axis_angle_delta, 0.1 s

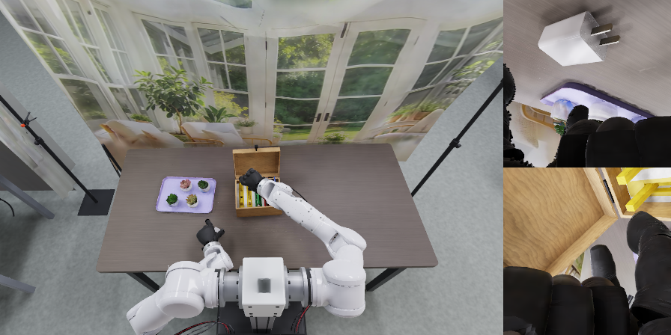R 546 48 198, 18 32 -93, -78 -53 -33, 24, tips 11 -124 195, 14 -162 190, -2 -123 118, 10 -123 107, 24 -120 99. L 364 221 58, 61 -35 -71, 50 87 0, 57, tips -38 105 201, -32 175 200, -28 122 116, -12 121 111, 6 120 103. Camera -180 16 1365, 57 1 -82, -1 -100 -2

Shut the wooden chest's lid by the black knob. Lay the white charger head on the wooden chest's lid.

right position: 3.7 -1.4 3.2; rotation: -0.56 -0.48 0.68 17.8; gripper: 3.0; thumb: -0.1 0.2 0.1; index: -0.1 -0.2 0.1
left position: 0.0 0.0 0.0; rotation: 0.97 -0.11 -0.23 0.1; gripper: 6.0
